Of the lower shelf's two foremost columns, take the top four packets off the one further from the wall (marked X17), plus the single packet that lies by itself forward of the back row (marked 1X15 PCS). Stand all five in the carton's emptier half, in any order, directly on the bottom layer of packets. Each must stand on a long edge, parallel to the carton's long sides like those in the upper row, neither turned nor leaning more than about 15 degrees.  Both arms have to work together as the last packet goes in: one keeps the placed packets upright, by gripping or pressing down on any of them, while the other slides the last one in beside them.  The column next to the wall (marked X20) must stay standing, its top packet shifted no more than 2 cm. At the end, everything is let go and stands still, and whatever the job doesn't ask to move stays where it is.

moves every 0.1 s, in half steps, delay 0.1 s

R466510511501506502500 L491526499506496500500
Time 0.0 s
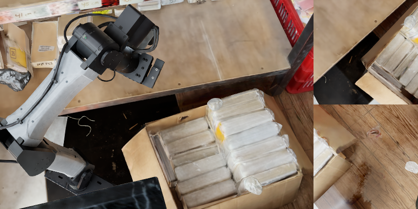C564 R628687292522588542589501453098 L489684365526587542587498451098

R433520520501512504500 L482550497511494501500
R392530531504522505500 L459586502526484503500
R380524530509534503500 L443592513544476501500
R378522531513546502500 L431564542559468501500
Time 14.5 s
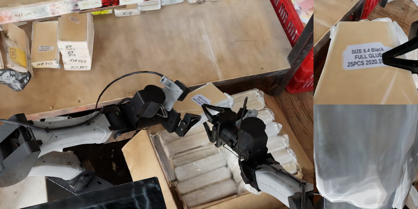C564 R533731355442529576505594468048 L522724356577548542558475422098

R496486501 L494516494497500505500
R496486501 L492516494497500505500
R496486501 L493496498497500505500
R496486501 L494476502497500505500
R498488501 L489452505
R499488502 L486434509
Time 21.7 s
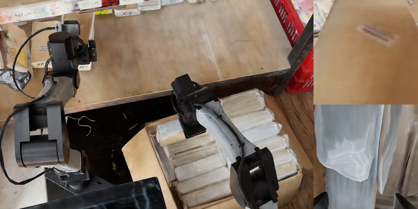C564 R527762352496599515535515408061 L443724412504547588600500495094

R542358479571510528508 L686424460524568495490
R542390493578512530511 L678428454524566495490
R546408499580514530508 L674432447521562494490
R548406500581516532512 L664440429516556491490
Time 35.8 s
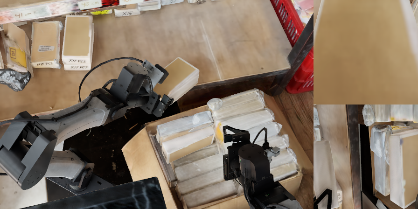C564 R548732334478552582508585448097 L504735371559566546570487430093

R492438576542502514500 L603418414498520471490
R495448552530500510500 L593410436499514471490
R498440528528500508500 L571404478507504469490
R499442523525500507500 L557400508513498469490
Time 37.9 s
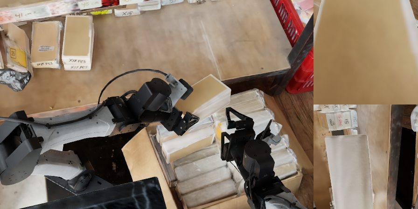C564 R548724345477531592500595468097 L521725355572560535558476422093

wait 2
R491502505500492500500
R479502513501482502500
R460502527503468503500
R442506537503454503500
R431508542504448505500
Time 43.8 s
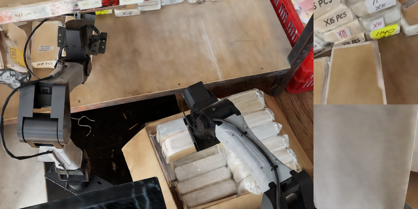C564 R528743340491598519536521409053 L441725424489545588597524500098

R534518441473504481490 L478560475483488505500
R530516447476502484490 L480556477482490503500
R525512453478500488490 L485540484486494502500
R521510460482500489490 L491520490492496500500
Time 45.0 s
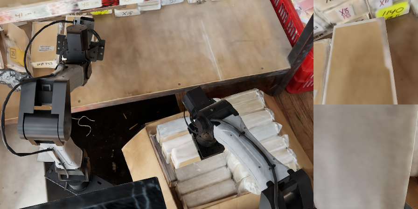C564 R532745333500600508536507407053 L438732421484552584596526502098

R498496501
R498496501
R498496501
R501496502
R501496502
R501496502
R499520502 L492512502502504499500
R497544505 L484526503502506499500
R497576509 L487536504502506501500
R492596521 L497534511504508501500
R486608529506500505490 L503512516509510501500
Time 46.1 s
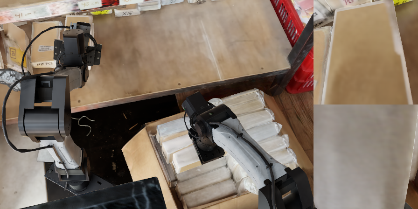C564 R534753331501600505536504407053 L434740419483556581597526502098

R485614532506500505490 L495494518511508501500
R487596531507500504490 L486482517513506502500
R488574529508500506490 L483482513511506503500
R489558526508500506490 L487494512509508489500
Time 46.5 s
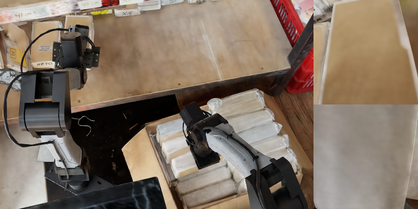C564 R533769332501600504536503407053 L432741420484555582597525502098

R489552524508500506490 L489506512509506474500
R493542519506500505490 L495518512507504460500
R496530514 L507528510508504451500
R496520514 L516516510509504462500
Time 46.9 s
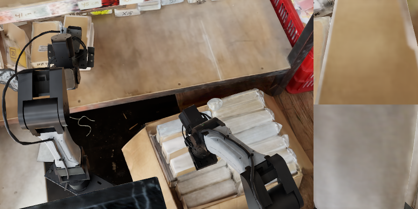C564 R532773333500600507536506407053 L429745420492556582599511502098

R495516512 L517500509509504476500
R497512511502500501514 L517484514510506486472
R497508511502500501511 L513478517510506493472
R499506509501500502509 L512464513511506495476
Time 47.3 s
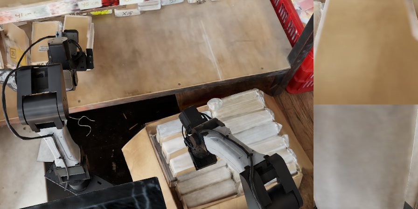C564 R532773334500600508536507407064 L429747419496557582600503503096

R498506507 L514446510511506495476
R499482504 L512428505509506495476
R499458502 L512410498510506497490
R502422499 L540408494512516498490
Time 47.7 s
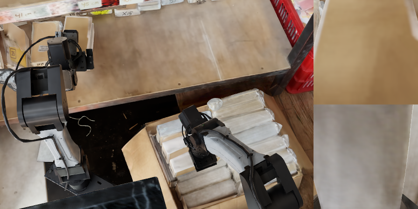C564 R532773334500600507536507407064 L430746417498559581600501502096

R503388497 L568406496516524499490
R516360497521502508505 L614404490521542500490
R526350496541506517505 L654406478521556500490
R539372492555508521509 L677410465518564499490
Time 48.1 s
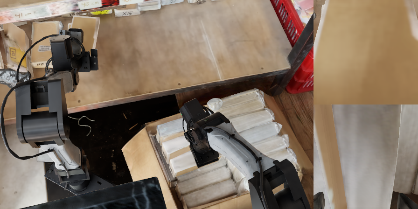C564 R533757333497599514535515408068 L442739413510560579599498489096

R538398507566510526506 L679412458518566499490
R535418527573512528510 L673416451516564499490
R536422541578514530507 L668422442514562498490
R532408551585514533510 L661432426507556496490
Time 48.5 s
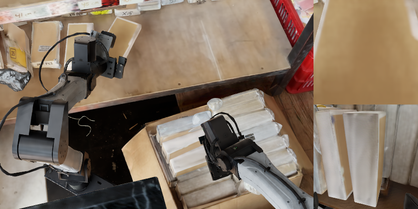C564 R540745327488591540529542414080 L469734403535560572591497458096

R529394554590514533506 L656434415504550493490
R529386554592514535509 L647434405499542490490
R529380554592512535507 L640436399496534487490
R528380565592512535510 L630438393493528485490
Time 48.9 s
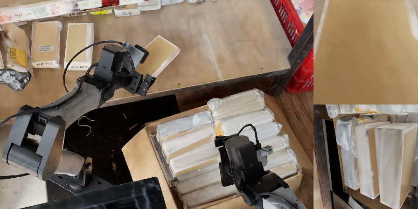C564 R546737328480569570517572433092 L493734385553566553576491435096

R525378574594512534506 L622436394493524485490
R508402594575508527500 L613432392493522483490
R494424602558504518500 L610428393492520481490
R488442583539502511500 L595424414496514480490
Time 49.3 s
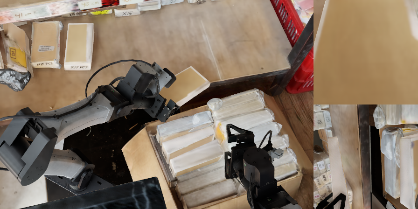C564 R549731335478546586504588453097 L509735366560572535564482425096

R490444557531500507500 L583422435500508479490
R493432540530498508500 L557424474506500479490
R497438532527498506500 L539426505511496480490
R499446530522498504500 L529428520513494481490
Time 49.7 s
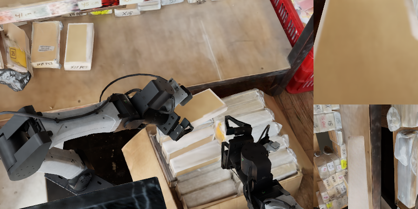C564 R548730341478541589502591459097 L517734352564573523557475422096

R498452528520498504500 L528426523515496481490
R496458522518498503500 L530426522517498480490
R494474514513496500500 L530426522518498482490
R494488506506496500500 L527432521516498483490
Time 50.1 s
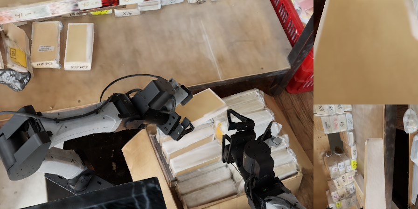C564 R548725344478533592500594466097 L519732353564572525559475423096

R495494504 L519448515512498486490
R498498501 L511470507508500491490
L507488502505500494490
L506496500
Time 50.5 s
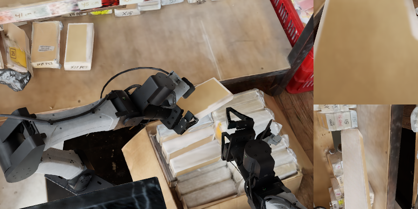C564 R548724345477531592500595468097 L520726355568568529558475423096

L506496500
L504498501
hold
hold
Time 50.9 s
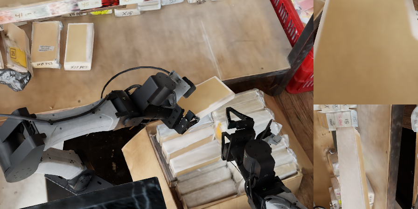C564 R548724345476531592500595468097 L521725355569566530558475422096

L498504499
L498506499
L498506499
L498506499
L498506499
R485500511500488500500 L498504499
R471498521502476501500 L498506499
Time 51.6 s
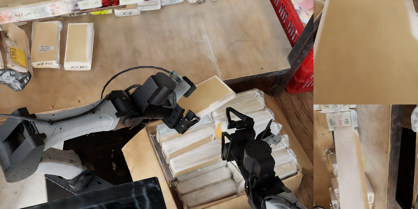C564 R548724345476531592500595468097 L521725355569566530558475422096

R448494541505458503500 L498504499
R427488554507444504500 L498506499
R423488557510448505500 L498506499
R428492551508456506500 L498506499
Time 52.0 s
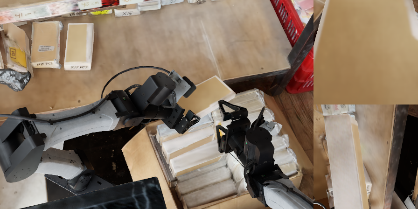C564 R541725354459531586504595468097 L521725355569566530558475422096

R449494526507470504500 L498504499
R469492509505480503500 L498504499
R485490500506490500483 L498504499
R492488500506494500483 L498504499
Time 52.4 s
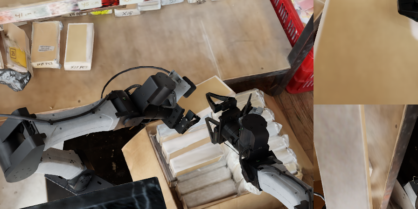C564 R535726356448530580506595469090 L521725355569566530558475422096

R494488502506496500490 L498504499
R495488504504496501500 L498504499
R495490504
R497494503
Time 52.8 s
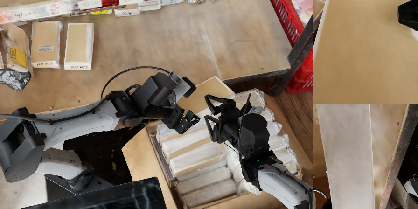C564 R535725357447528580507595470081 L521725355569566530558475422096

R500498500502500499460
R502502499500500500460
R501504498500500500460
R501504498498500501468
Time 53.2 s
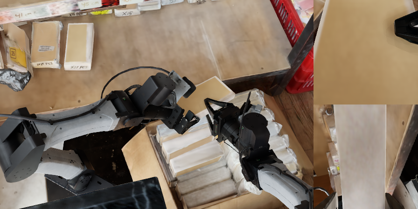C564 R535724357447528580507596471037 L521725355569566531558475422096

R501500498500500500478 L498504499
R501500498500500500480 L497506497
R501500498500500500480 L499506496499502502514
R501500498500500500480 L499506496
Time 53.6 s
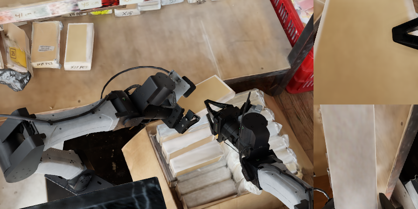C564 R535724357447528580507596471031 L521725355569565531558476422096

L499506496
L497508497
R500492500 L494512495495502506500
R500490500 L494514495495502506500
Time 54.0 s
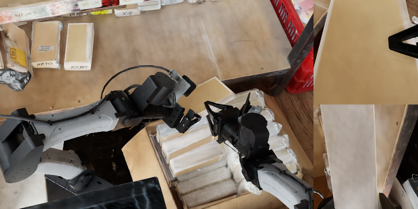C564 R535726356447530579508595469031 L522724355570564532558475422098

R498488501 L495494497495502506500
R499486502 L498472499495502506500
R499486502 L492448502
R499486502 L488426508
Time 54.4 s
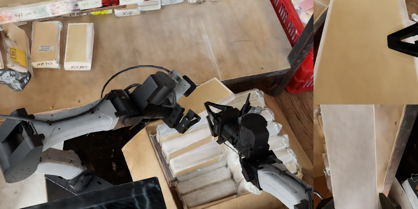C564 R535726356447530579507595469031 L521722355569566530558475422098

R499490502 L473420508
R500492500 L462420505
R500496487490502495490 L444462521494494508500
R500502473479504487490 L434504539492488515500
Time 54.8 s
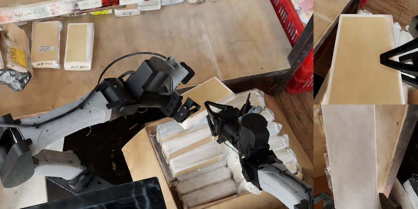C564 R535726356447530579507595470031 L518708358570563533558475422098

R501512449459506477490 L414544568486480523500
R503506434448508468490 L401558587485474526500
R498500425443508463490 L393566602483470528500
R499502423440506460490 L392568604483470528500
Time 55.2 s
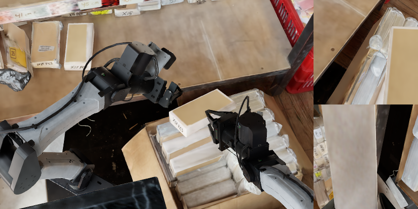C564 R535729349453551572517585450031 L502715373557572540573478435098

R509516414434508455490 L392562604483472526500
R518532402427510453490 L392556604484472524500
R524538394424512450490 L387552602484470524500
R527542389420512451490 L381552597485470526500
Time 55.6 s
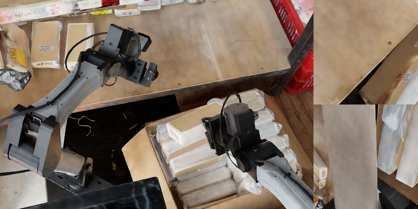C564 R533728341464575556530566431031 L485724391540580544586483453098

R530554386418514450490 L369548590485468527500
R534564379413516447490 L357546586484466530500
R537574369412516443490 L343542575482464531500
R541572366412516443490 L336538565482464531500
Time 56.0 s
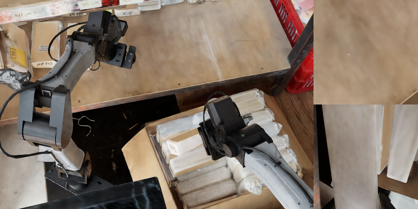C564 R532731334478591536536542417031 L467730405525585546594489468098

R543578387429514453490 L329534550480464531500
R547584406446512460490 L326532541478464532500
R546560425462510470490 L326528532478464530500
R543540435469508474490 L324528525475464528500
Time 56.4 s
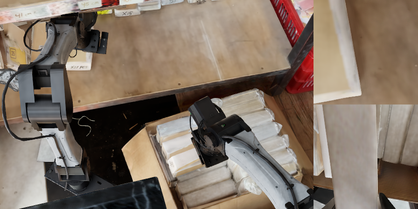C564 R532741326491598515537517409031 L439732418503589545600501490098

R538528440472506475490 L324530518475466528500
R536524441474506477490 L327534515475466527500
R537524443474506477490 L359544503477476520500
R537524443474506477490 L389554492479484515500
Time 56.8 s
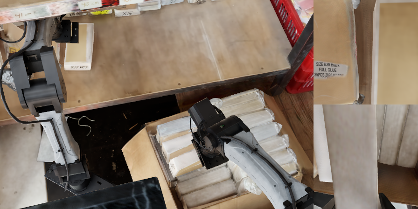C564 R532742326491599515537517408031 L413734425486590540599512508098

R535522443475504478490 L436546482480494508500
R533518444475502480490 L466534485485498507500
R530510449476502484490 L483520491489498505500
R526506456479500487490 L487516491489498504500
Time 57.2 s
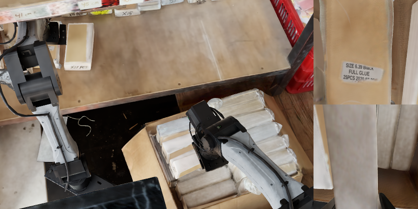C564 R534744323497599510536511407031 L406738424483592536599514509098

R521504464484500490490 L487516491489498504500
R517502472488500493490 L487516491489496504500
R511500480492500494490 L490520486489496504500
R509500487495500497490 L493518483490498501500
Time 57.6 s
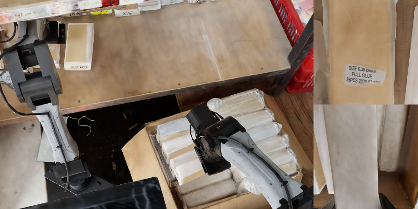C564 R536744320500600505536505407031 L405738425482592535598516509098

R504498493 L496510489494498500500
L498504492
L497502497
hold
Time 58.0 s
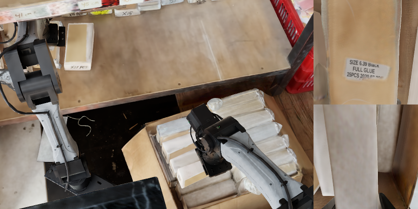C564 R537745319501600503536502407031 L405740423481593532598516509098

hold
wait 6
L497516505
L491532511501504498500
L485546513501504498500
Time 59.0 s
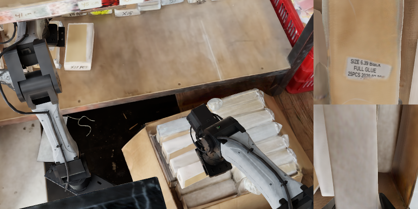C564 R537745319502600503536502407031 L404741423481593531598516510098

L482554516503506497500
L488548514505506496500
L495542510505506496500
L497534503503504497500
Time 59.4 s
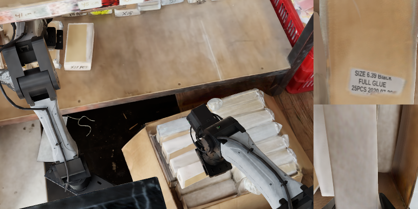C564 R537745319502600503536502407031 L401746425482593532598516508098

L498530499
L501528496
L502526493
L502526493
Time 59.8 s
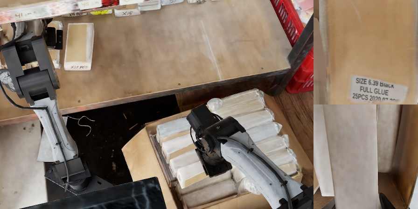C564 R537745319502600503536502407031 L401747426482593533598517508098

L501526491
L501522491
L501514496
L502506499
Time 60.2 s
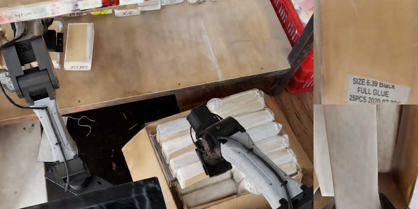C564 R537745319502600503536502407031 L401750425483593532599515508098

hold
hold
hold
R499522502 L500508500501500491500
R497546505 L500518500502500485500
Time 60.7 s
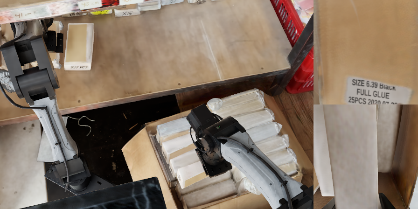C564 R537745319502600503536502407031 L401751425484593533599514507098

R496578507 L502526499502500480500
R492600515 L504530499502500479500
R489614520 L509524501502500480500
R488626522 L506524500501498483500
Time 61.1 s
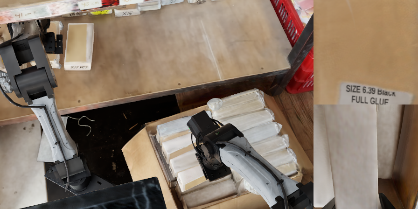C564 R537755318501600504536504407031 L402754425494594534600504507098

R491616519 L501518498500498487500
R493598517 L499518498498498492500
R495580516 L496514495498498494472
R496574514 L494514495497498497472
